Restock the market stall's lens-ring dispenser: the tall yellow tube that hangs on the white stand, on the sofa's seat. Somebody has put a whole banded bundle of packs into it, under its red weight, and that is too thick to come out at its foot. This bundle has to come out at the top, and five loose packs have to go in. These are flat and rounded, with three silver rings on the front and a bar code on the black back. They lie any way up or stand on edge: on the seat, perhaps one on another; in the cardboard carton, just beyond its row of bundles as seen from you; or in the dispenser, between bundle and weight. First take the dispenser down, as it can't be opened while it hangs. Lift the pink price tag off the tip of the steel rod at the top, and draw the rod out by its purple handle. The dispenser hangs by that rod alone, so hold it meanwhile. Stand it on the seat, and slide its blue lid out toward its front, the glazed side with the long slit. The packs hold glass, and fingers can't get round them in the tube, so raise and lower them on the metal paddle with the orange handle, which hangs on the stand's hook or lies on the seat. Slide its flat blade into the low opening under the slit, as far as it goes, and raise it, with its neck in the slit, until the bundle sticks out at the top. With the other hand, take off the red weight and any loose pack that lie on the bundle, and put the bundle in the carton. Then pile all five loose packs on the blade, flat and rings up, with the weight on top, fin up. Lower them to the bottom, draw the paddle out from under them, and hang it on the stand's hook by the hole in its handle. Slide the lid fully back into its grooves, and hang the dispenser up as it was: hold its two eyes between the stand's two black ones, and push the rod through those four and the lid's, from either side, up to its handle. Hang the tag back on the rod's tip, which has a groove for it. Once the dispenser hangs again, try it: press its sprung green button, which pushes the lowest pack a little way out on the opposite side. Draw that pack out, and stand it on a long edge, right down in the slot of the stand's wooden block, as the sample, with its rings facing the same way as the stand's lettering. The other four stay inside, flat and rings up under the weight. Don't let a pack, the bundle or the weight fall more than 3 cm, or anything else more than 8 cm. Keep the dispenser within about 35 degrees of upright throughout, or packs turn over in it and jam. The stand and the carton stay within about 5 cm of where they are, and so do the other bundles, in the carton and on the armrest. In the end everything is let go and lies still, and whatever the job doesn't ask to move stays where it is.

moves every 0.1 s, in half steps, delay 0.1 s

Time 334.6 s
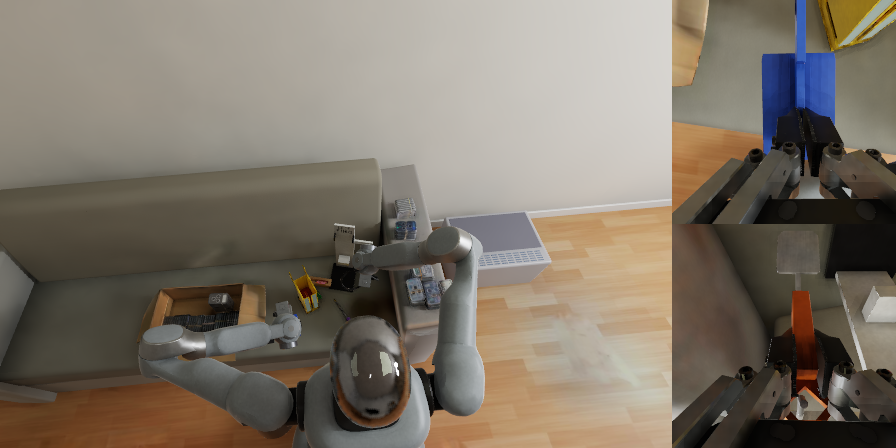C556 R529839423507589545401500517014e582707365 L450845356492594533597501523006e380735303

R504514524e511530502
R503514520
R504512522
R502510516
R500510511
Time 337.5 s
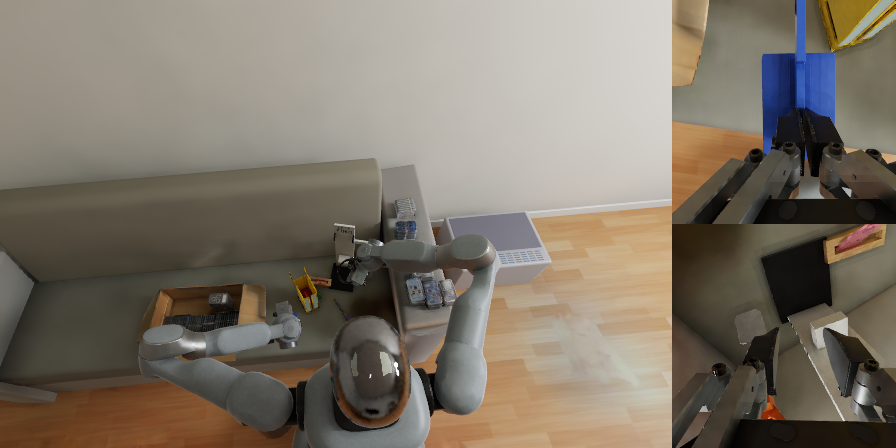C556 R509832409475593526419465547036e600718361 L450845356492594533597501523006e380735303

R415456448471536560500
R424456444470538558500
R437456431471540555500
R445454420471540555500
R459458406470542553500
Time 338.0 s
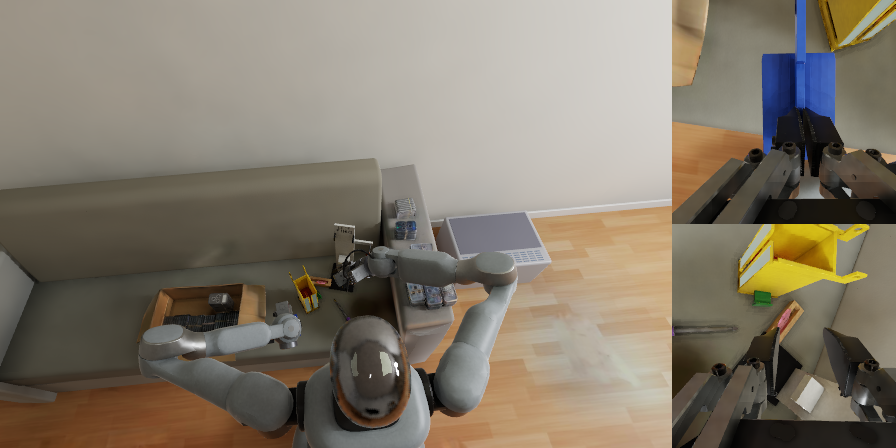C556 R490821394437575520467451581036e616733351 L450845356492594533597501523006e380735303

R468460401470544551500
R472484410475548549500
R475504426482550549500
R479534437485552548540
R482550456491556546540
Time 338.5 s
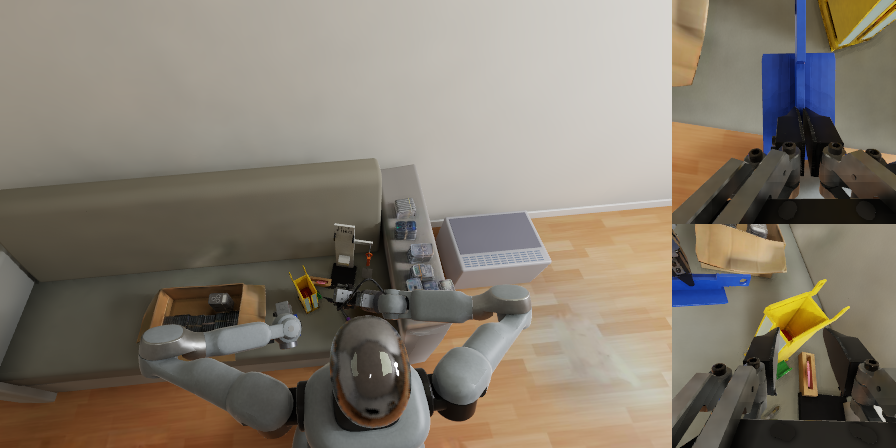C556 R483817378422545544530465589047e624756335 L450845356492594533597501523006e380735303

R478578463492556543540
R477596472492556541522e422650431
R479618490489546529511e413630436
R479626506490536521500
R480622522495532515500
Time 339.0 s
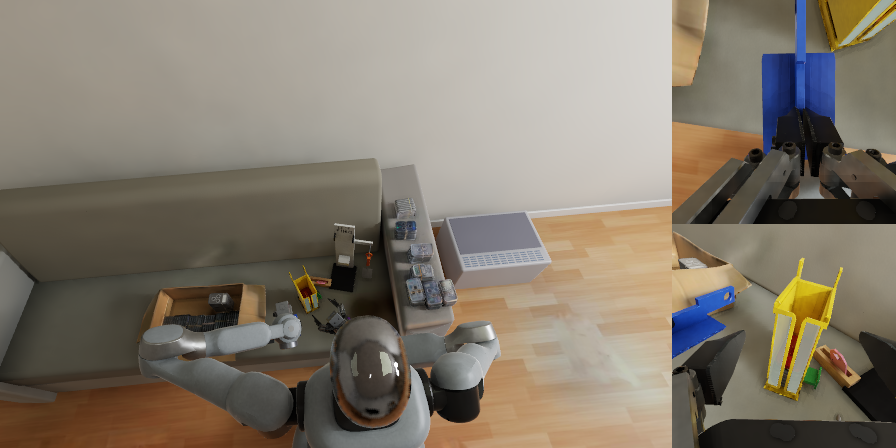C556 R476839374438524574574488566088e607787320 L450845356492594533597501523006e380735303

R480626520494528513500
R482624521493528511500
R485624523493528511500
R492576514496516506500
R507532508
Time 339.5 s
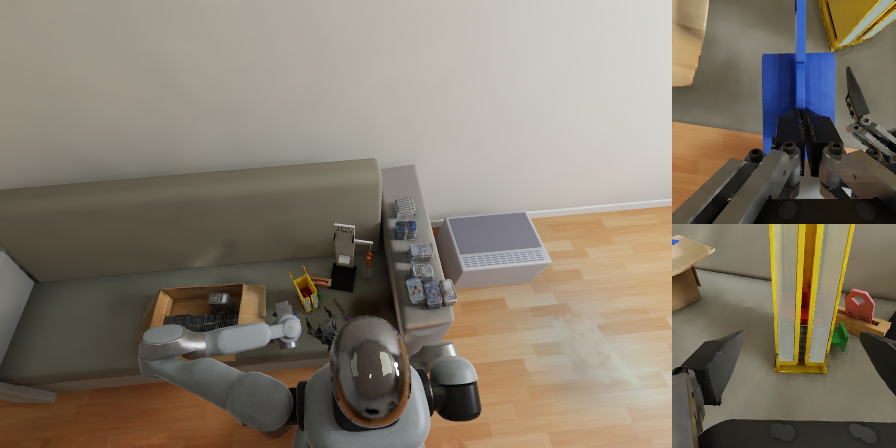C556 R470866377452523585587501549088e585802311 L450845356492594533597501523006e380735303

R509504507
R503500503
R503500503
R503500503
hold
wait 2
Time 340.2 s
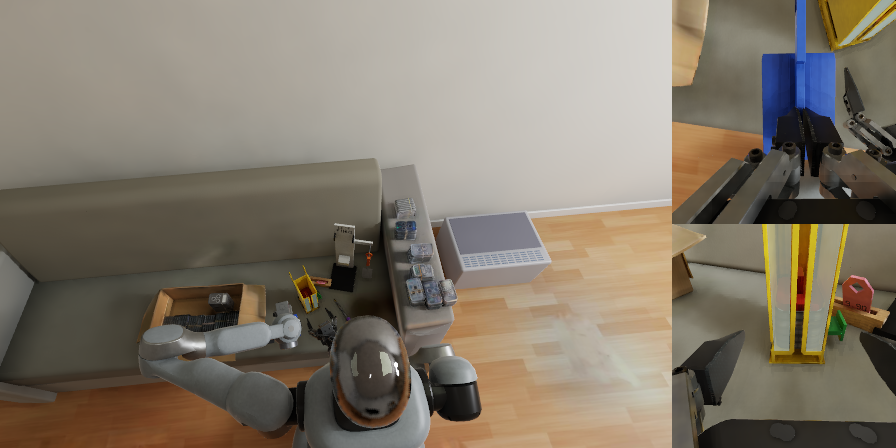C556 R471867378453523585587500548088e582802311 L450845356492594533597501523006e381736305

hold
R489504523
R480510544
R473508555 L526478512501490497495
R474510552 L551456524501482497495
R478510546 L569446537504482499495
R481510541 L569450537502482499495
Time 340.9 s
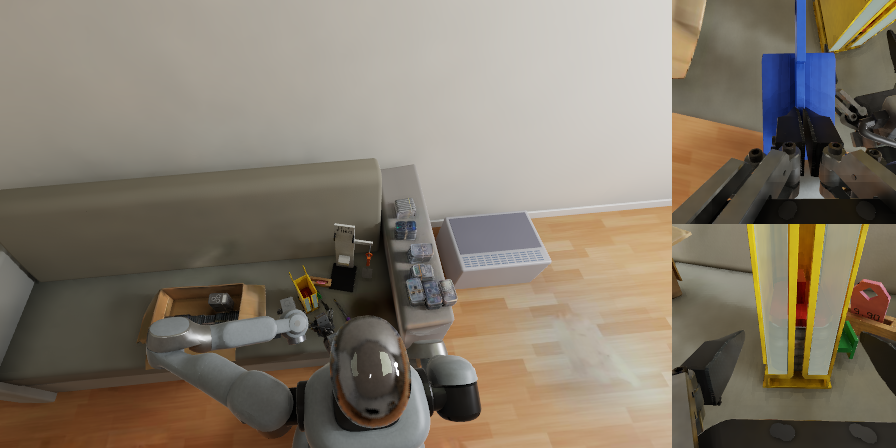C556 R465869389453523585587500549088e576802314 L458839358488594532594500534006e386736313

R481510535 L564464543502484499495
R482508532 L561476550504484499495
R490504519 L558488547502482499495e566482582
R498500507 L556494548502482499495e572474580
R497500499502500499460 L530510547503490501495
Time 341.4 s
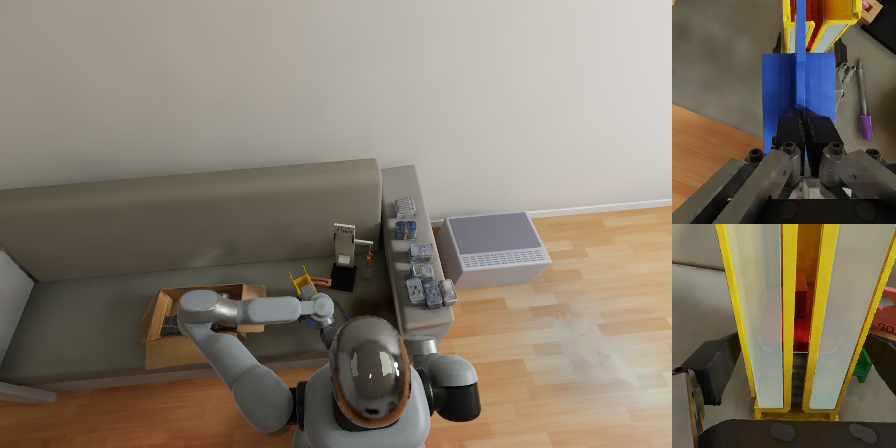C556 R462871396453523585588500548088e570802315 L475833368485594530588499548006e400737332

R497500499502500499460e496504489 L510526533501494502495
R497500497500500500460e498504490 L501522515e516494515
R501502497498502501460 L502508506e508486510
R499502496500500500460 L498498505
R499502496500500500460
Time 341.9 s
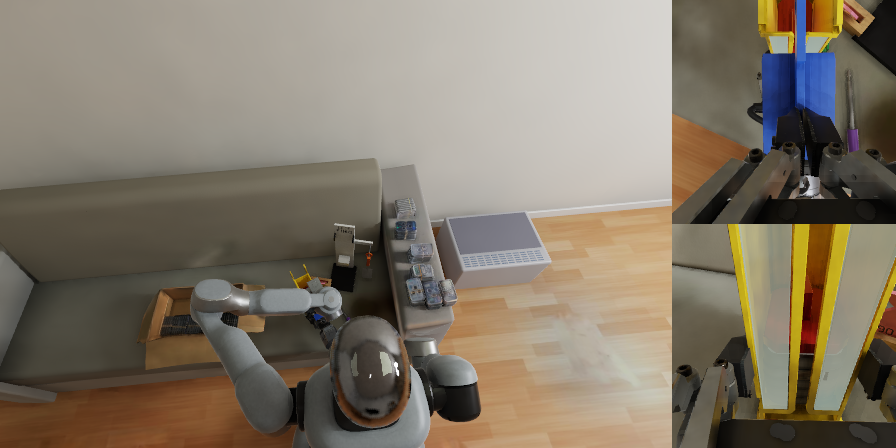C556 R462871396453522586588500548061e570802315 L476837372483594529587500550006e406735338

hold
hold
hold
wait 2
L493500511
L489502521500504500495
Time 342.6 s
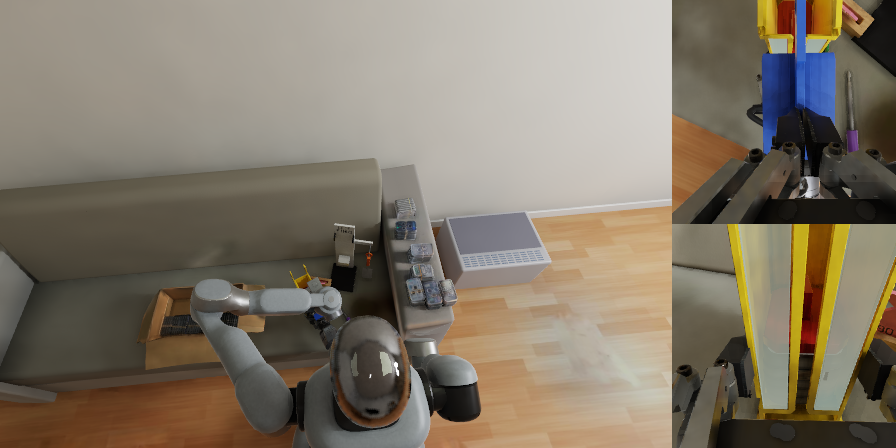C556 R462871396453522586588500548061e570802314 L476837373483594529587500550006e406734338

L485502524
L486502520e501478504
L491506512e505478507
L495506510
L499506503
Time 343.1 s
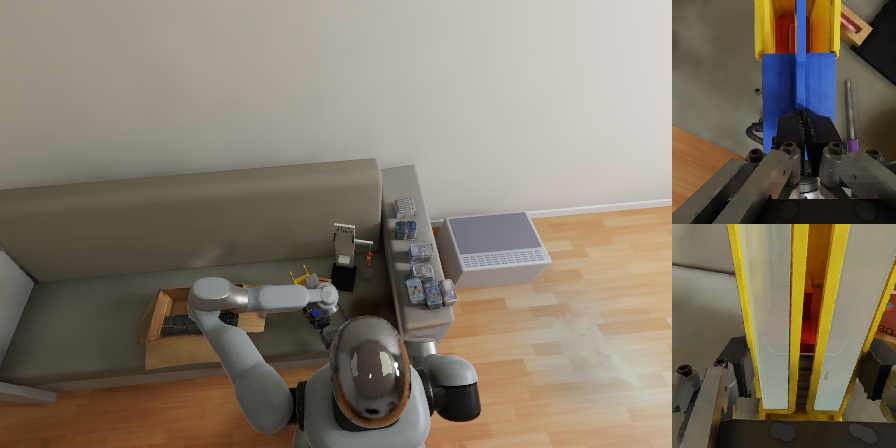C556 R462871396453522586588500548061e570802314 L474838377484594530587500548006e405732338

hold
L499502503
L496502506
L495500508
L493500511
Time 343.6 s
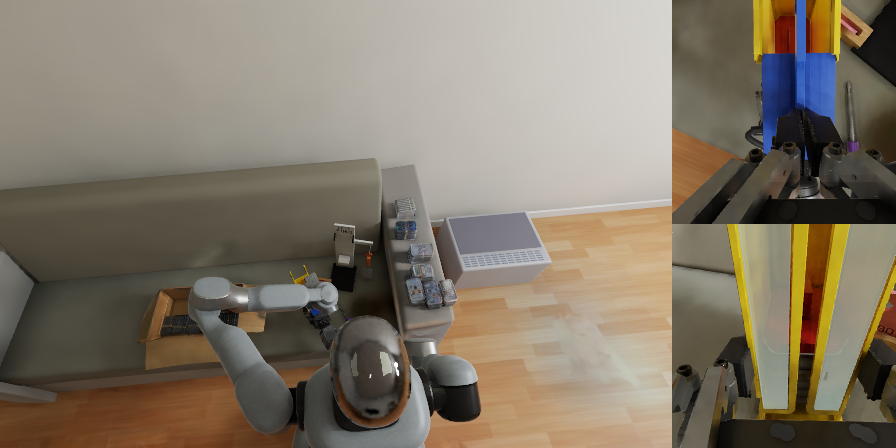C556 R462871396453522586588500548061e570802314 L473838378484594530588500548006e406732338

L492500514
L491500516
L493500511
L497500510
L498498507e501492502
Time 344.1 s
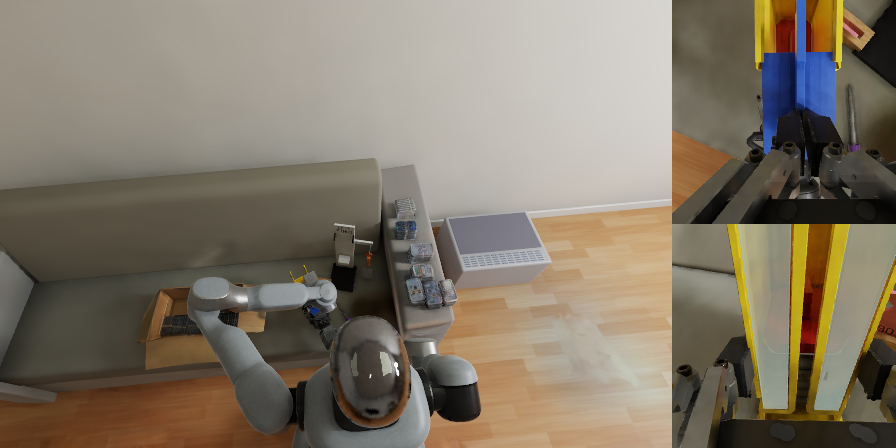C556 R462871396453522586588500548061e570802314 L472838379483594529588500548006e405732338

L498498507
L499498504
hold
hold
L495500515
L486500526
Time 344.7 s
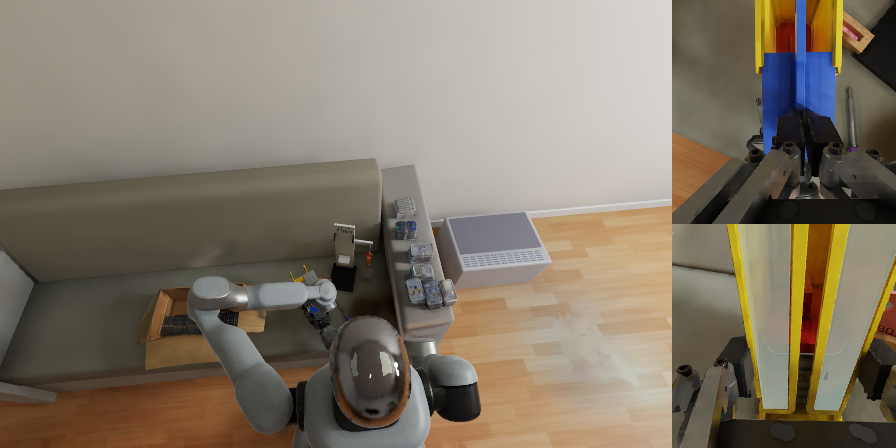C556 R462871396453522586588500548061e570803314 L472838380483594529588500548006e405731338

L478500540
L474500552
L471500555
L467500557
L476500545e490512491
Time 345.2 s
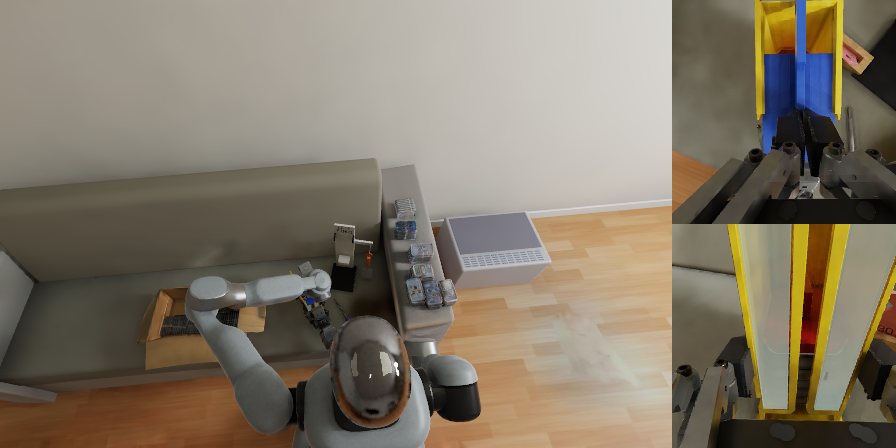C556 R462871396453522586588500548061e570803314 L466838391483594529588500548006e404730337

L481500535e493516492
L487500524
L489498521
L494498513
L498500507
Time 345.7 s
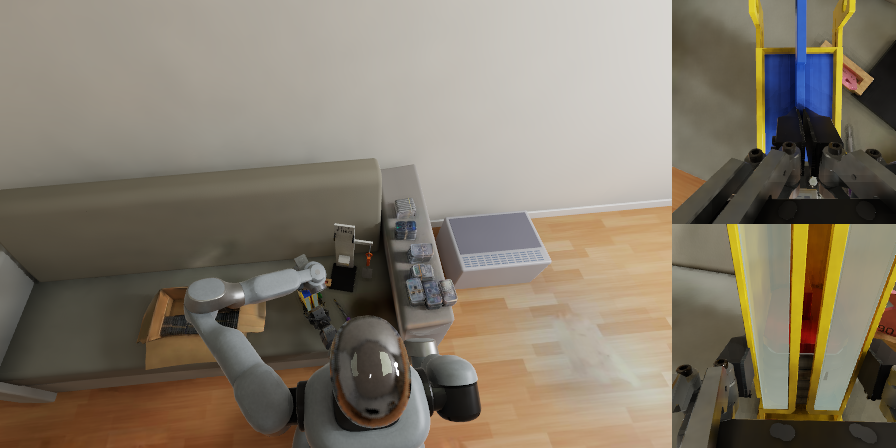C556 R462871396453522586588500548061e570803314 L463838396483594529588501548006e403732336

L499500504
L498498505
L498498505
L499500504
L499500504
L499498504
L498498505
L499500504
L499500504
L499498504
L498498505
L498498505
L499500504
R500500500500500500524 L499500504502500499518
R500500500500500500524 L499498504502500499518
R501500502500500500521 L498500501500500500514
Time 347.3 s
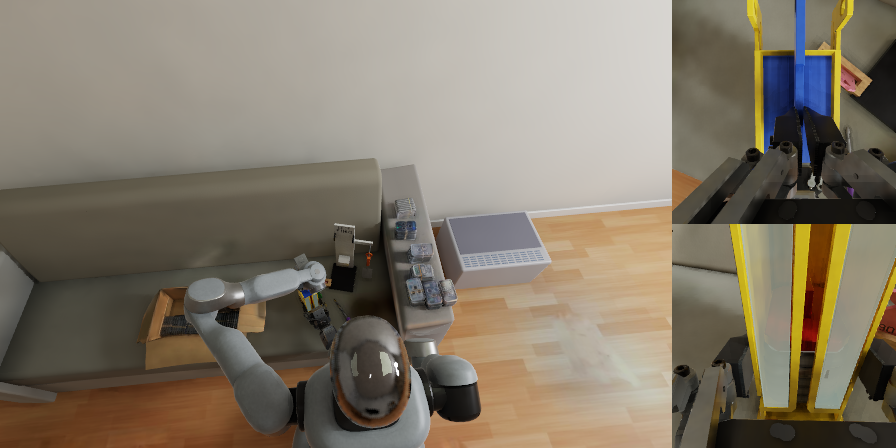C556 R462872394453523585587500548078e570803314 L463838397484594530588500548019e403732336

R502492510502500499507
R502492510
R501494508
R504498505
R503498503
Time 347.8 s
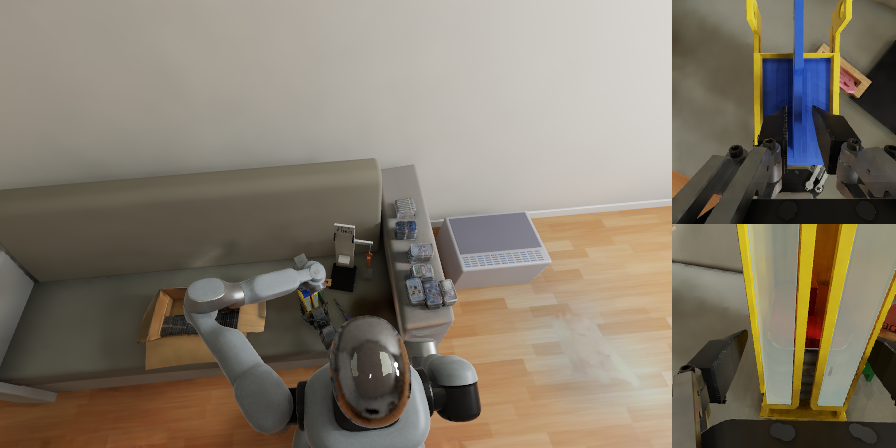C556 R462871395453523585587500549084e570803314 L463838397484594530588500548022e403732336

hold
hold
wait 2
R516492473 L507466491502502499500
R531484444 L514432480502506499500
R546490422496498499500 L538414482512532498500
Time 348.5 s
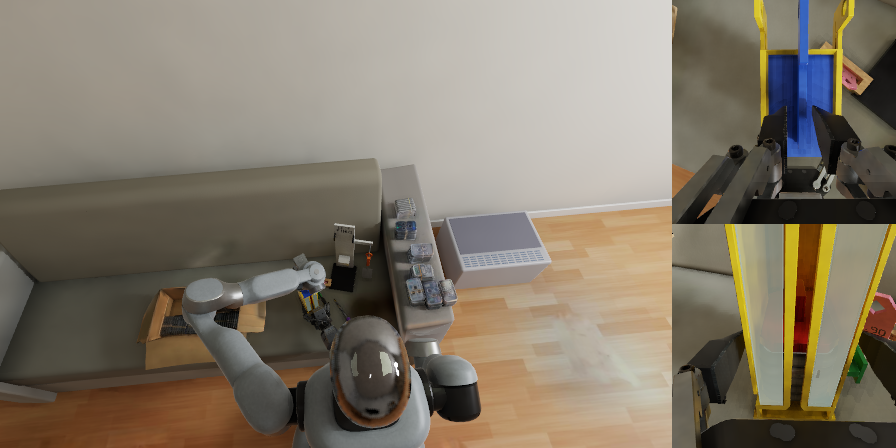C556 R466869392454522586588498548084e576802313 L463832394484594530588500547022e401730333

R551488418491496499500 L553416483520554497500
R575488430485496493461 L554452472542542493500
R589488436479494489461 L547482472561524486500
R595490444477494489467 L551514447560516484500e476570468
R591492446478494491486 L551514454563510486500e496594484
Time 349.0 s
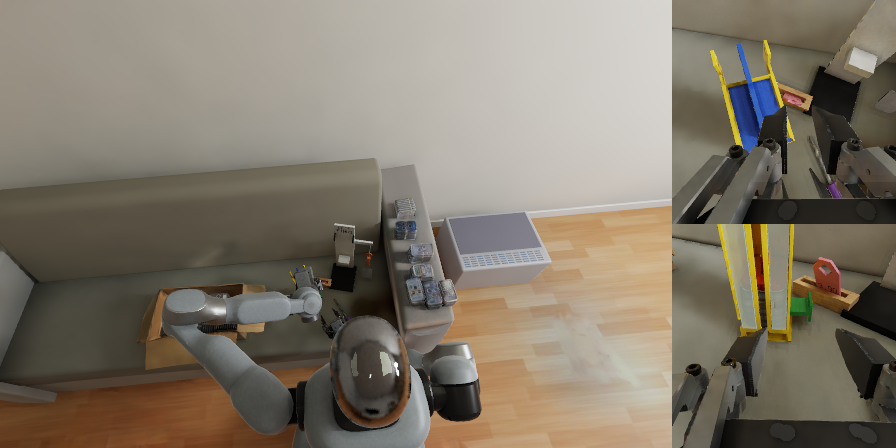C556 R488868376454537581586498550046e601796310 L475819393502569572597481514022e394731326

R585502452478492491495 L552520456562508488500
R583512459479492490500 L556518467566508489500
R583516470481494490500 L561518474570508494540e549670478
R582520472481494490500 L562520477576506498540e550702433
R545510484489496493500e536474487 L529540479558488509540e547714379
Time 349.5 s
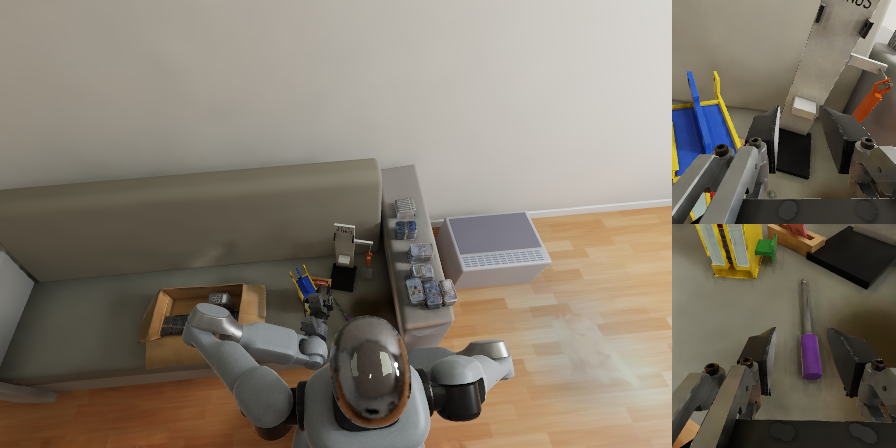C556 R511871367454556569583500555041e621785309 L488818388512520597596472494053e400759320

R510502492e509496490 L492562479541472519539e553704342
R492498495 L441582483494458524528e534630366
R496502495 L411572496461454521514
R496502495 L420538503459458515500
R496502495 L427540497456458514500e550570397
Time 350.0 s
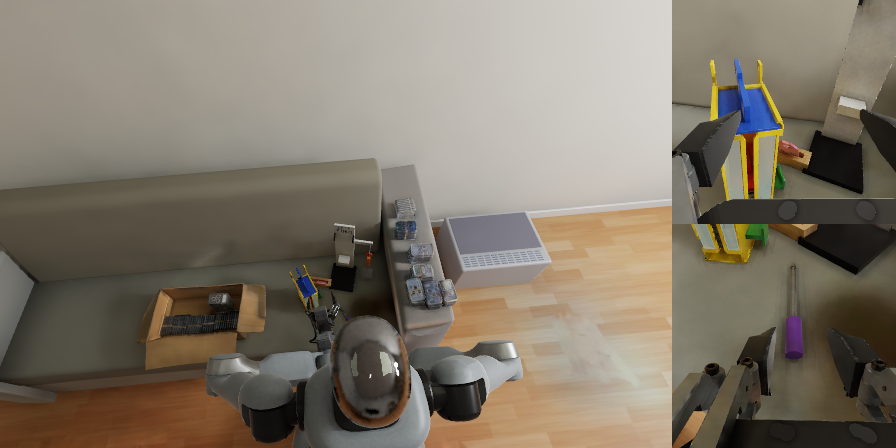C556 R513871367455557569583499556041e624782307 L475833386477524594597494525092e408790296

R496502495 L459524494474476505500e539550426
R499502496 L488508496495492498500
hold
hold
hold
